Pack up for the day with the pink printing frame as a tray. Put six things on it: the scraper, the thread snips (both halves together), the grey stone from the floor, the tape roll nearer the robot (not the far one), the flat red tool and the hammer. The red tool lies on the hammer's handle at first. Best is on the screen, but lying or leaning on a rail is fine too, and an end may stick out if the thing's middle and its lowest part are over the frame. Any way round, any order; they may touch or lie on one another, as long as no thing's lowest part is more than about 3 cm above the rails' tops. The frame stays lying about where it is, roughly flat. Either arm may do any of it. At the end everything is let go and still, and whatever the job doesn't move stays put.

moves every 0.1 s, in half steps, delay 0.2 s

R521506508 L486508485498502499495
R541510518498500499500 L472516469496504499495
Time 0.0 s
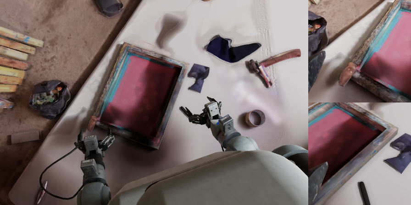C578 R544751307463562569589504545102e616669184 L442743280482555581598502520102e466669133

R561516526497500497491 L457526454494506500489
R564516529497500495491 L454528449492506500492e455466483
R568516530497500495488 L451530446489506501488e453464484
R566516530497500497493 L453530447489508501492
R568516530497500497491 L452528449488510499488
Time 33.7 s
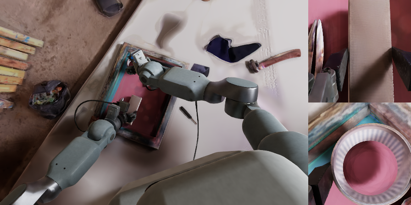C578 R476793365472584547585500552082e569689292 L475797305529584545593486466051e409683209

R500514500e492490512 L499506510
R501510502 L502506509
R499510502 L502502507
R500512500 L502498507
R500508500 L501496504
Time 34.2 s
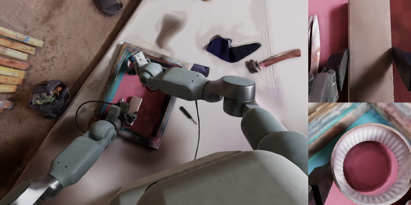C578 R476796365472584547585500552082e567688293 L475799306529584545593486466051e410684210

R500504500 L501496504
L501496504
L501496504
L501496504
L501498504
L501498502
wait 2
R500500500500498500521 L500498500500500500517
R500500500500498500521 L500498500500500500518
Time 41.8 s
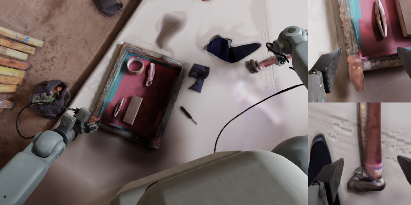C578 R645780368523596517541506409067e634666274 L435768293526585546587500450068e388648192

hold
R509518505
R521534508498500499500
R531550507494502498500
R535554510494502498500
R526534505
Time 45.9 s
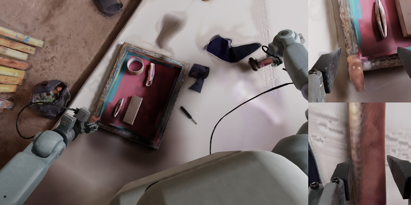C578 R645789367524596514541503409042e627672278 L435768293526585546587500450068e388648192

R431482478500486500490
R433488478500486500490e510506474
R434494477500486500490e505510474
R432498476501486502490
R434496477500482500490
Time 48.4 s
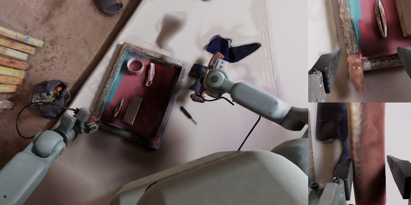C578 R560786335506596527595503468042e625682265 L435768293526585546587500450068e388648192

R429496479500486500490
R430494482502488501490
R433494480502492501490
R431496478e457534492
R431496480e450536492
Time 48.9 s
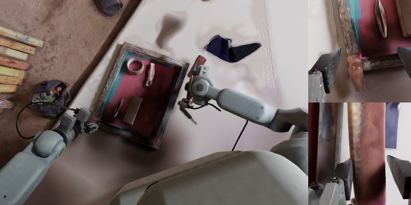C578 R544786328503596527598503478042e617688266 L435768293526585546587500450068e388648192

R431498478
R437498480
R433498480
R433498480
R433498478
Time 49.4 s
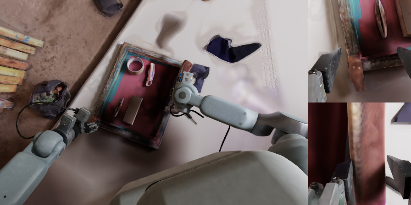C578 R527785322503596527598503479042e605695264 L435768293526585546587500450068e388648192

R435498481
R433498480
R435502481
R435506479
R449524483
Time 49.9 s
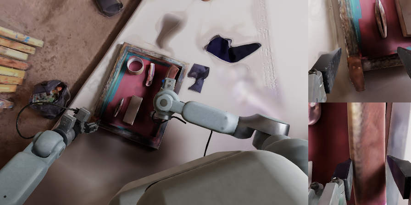C578 R510786316502596527598504479042e593700264 L435768293526585546587500450068e388648192

R462536489
R480532496
R493528502
R498528506
R503526505
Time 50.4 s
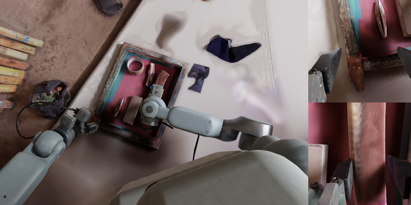C578 R501793312502596527598504479042e583703263 L435768293526585546587500450068e388648192

R501516504
R501512504e499494518
R499510504e500494521
R500510508
R500510506
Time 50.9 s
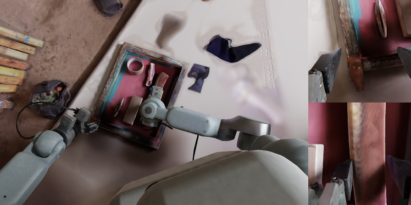C578 R501798312502596527598504479042e582702264 L435768293526585546587500450068e388648192

R501510504
R499510504
R499510504
R499504504e498496514
R499500504e500494515
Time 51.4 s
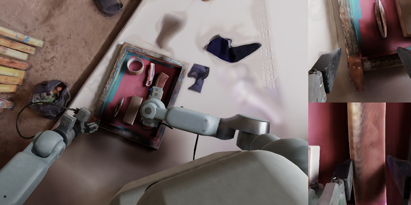C578 R501801312503596527598503479042e582702265 L435768293526585546587500450068e388648192

R501500504
R501498504
R501498504
R501498504
R499498504
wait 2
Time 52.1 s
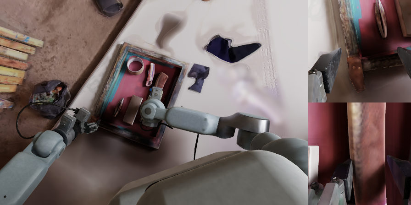C578 R501801313503596527598503479042e582702267 L435768293526585546587500450068e388648192

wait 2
R500500500500500500519
R500500500500500500519
R500500500500500500517
R501502498500500500505
hold
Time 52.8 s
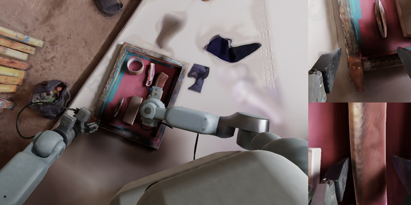C578 R501800313503596528598504479059e582702267 L435768293526585546587500450068e388648192

R501502496
R501502496
R501478498
R500452500
R509434498500496500500
R520426497502494501500
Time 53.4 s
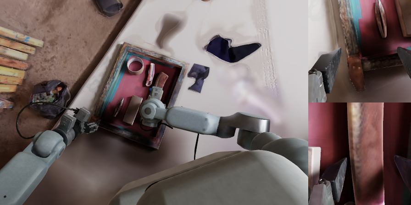C578 R501797312503596528598503479060e585701267 L435768293526585546587500450068e388648192

R535444496506482500492
R541464489508468500492
R551482482509462498489
R551486482509462498493
R554492480509464498491
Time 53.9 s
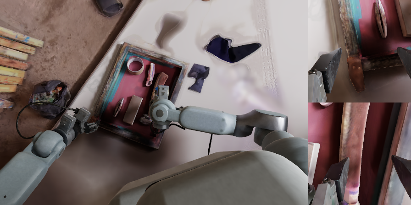C578 R510785312498594533600503498051e599696269 L435768293526585546587500450068e388648192

R553496482508464500494
R551498482508462500491
R549498483508462500494
R547498480508464500495
R549498481508464500500
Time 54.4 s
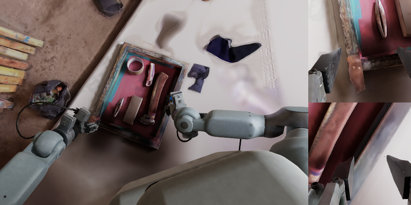C578 R523784308486591539595502531039e618684270 L435768293526585546587500450068e388648192

R551500482508466502500
R551500484506470502500e556446493
R537502486504480501500e538462490
R528500489502484501500
R523498492502486501500
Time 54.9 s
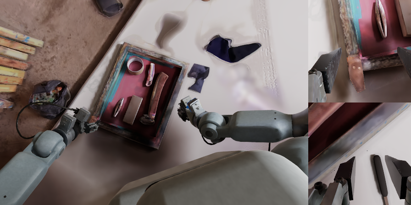C578 R534783305474588539583500556037e632672271 L435768293526585546587500450068e388648192

R520500495502492501500
R511500497502494501500
R511500497
R514500496500496500500
R512500495502494501500
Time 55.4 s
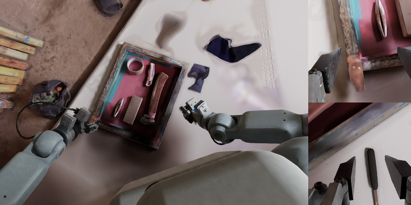C578 R538783304470587538579500562037e636667270 L435768293526585546587500450068e388648192

R514500496502494501500
R514500494
R516500496500496500500
R512500495
R509500498
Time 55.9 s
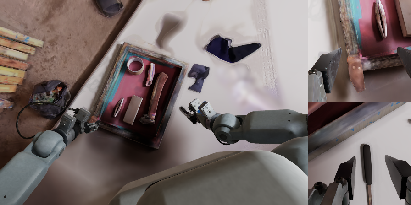C578 R541783303467587538576500565037e638664270 L435768293526585546587500450068e388648192

hold
hold
hold
R496522499
R493544502
R496560501
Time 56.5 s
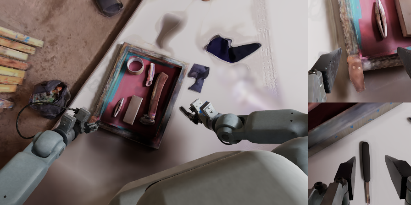C578 R541784303467587538575500566037e638664270 L435768293526585546587500450068e388648192

R501556502
R502546501
R504536501
R504530501
R504520501
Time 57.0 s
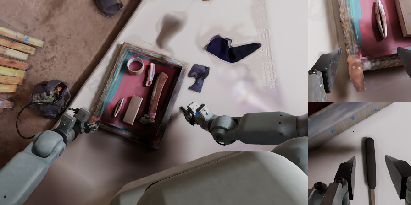C578 R540795303467587538575500566037e633670270 L435768293526585546587500450068e388648192

R504514501
R502512501
R502512501
R500514500
R502514501e496510491
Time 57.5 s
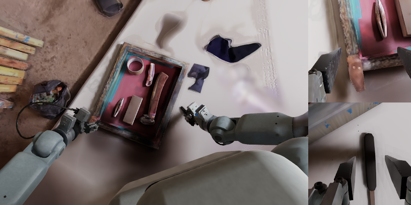C578 R540799303467587538575500566037e632673269 L435768293526585546587500450068e388648192

R502514501
R504514501
R501514502
R501508502
R501504502
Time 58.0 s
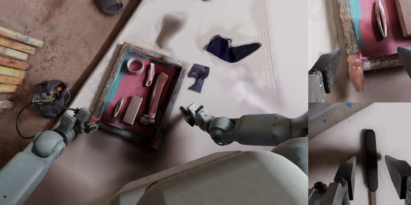C578 R540802303467587537575500566037e631674268 L435768293526585546587500450068e388648192

hold
hold
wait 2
R499500502500500500463
R499500502500500500463
R499500502500500500475
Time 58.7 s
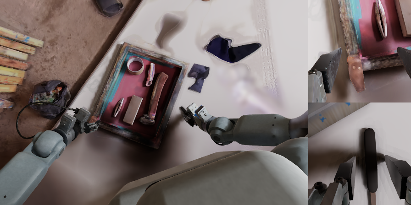C578 R540803303467587537575500566026e631675268 L435768293526585546587500450068e388648192

R499500502500500500487
R500500500500500500487
R500500500500500500487
R490476505
R480454511
R465432521
R458424523
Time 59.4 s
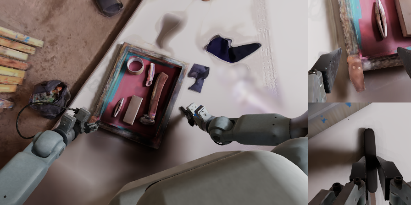C578 R539799304468587537575500566014e631674269 L435768293526585546587500450068e388648192

R445438530
R438456534
R436474535
R435482537e465534506
R436490540e458536509
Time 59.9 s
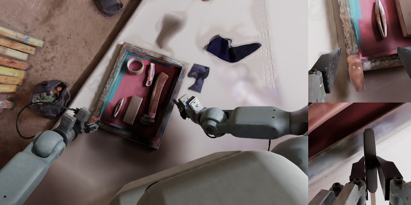C578 R527787311467587537575500566014e628675272 L435768293526585546587500450068e388648192

R438494542
R440498541
R440498541
R440500541
R440500543502500501490
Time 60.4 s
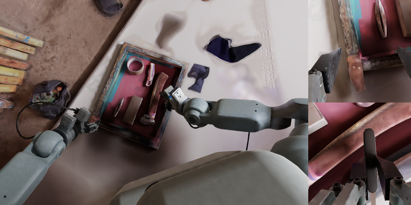C578 R510785319467587537575500566014e617683276 L435768293526585546587500450068e388648192

R440500543
R440500541e443508540
R439500538e442504543
R440498543
R441502539
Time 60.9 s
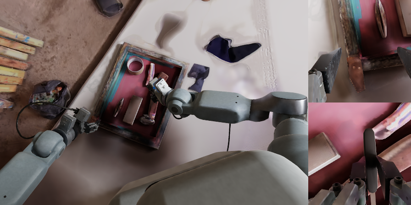C578 R494785329466587537575501566014e602687283 L435768293526585546587500450068e388648192

R441502539501498498490
R441500539e437494538
R442500541e436490540
R442504543
R442510541
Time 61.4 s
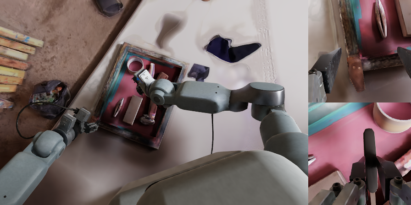C578 R478785338467587537574500567014e587688290 L435768293526585546587500450068e388648192

R453528534
R467540528
R485536516e460490515
R497532510e475488516
R502530509
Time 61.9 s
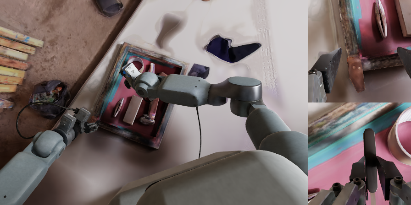C578 R467791344466587537575501567014e572688293 L435768293526585546587500450068e388648192

R504532501
R504524499
R505518497
R502516499
R501514498
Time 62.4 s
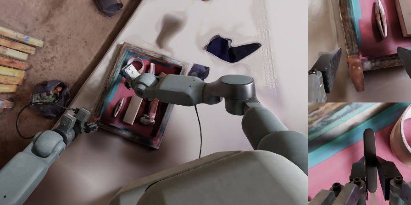C578 R467797345467587537575500567014e568687294 L435768293526585546587500450068e388648192

R503516497
R503516497e492494506
R503516497e490494505
R499512502
R499508502
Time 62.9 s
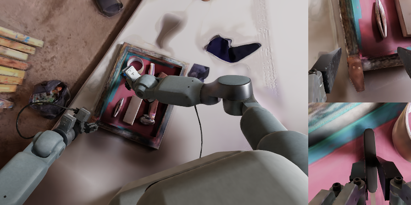C578 R467800345467587537575500567014e566687294 L435768293526585546587500450068e388648192

hold
hold
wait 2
R501500498500500500517
R501500498500500500517
R501500498500500500515
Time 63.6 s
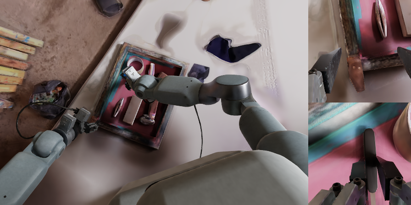C578 R467801345467587537574500567015e565687295 L435768293526585546587500450068e388648192

R502500501500500500505
hold
hold
hold
R501480498
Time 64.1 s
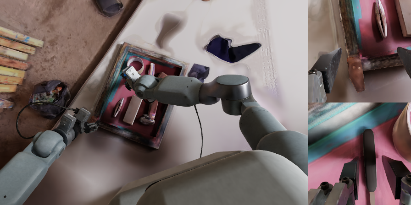C578 R467801345467587537574500567030e566687295 L435768293526585546587500450068e388648192

R500460500
R498434501
R497418503
R505412504
R512412503
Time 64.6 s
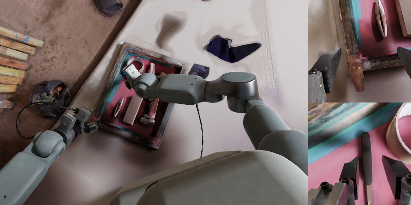C578 R469791345468587537575499566030e572684297 L435768293526585546587500450068e388648192

R519420506
R519424506e544464527
R515442504e531462530
R509456505
R502480501
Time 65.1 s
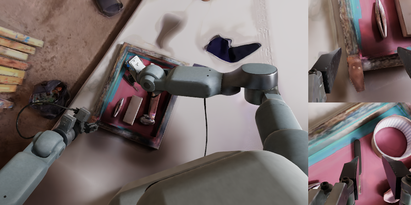C578 R474773346467587537575500566030e582679302 L435768293526585546587500450068e388648192

R500494500
hold
hold
hold
hold
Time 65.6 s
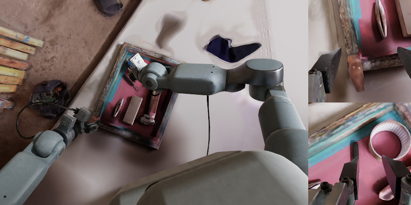C578 R475771346467587537575500567030e584676304 L435768293526585546587500450068e388648192

hold
hold
hold
hold
hold
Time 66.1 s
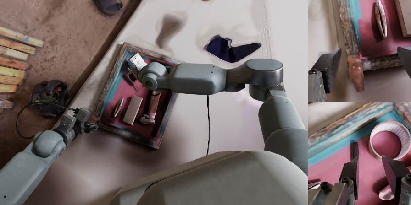C578 R475771346467587537574500567030e584676304 L435768293526585546587500450068e388648192

hold
hold
hold
hold
hold
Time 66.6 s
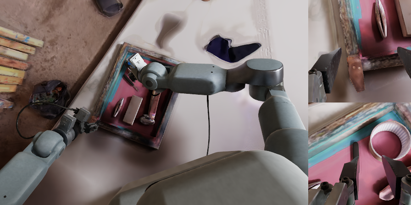C578 R475771346467587537574500567030e584676304 L435768293526585546587500450068e388648192

done
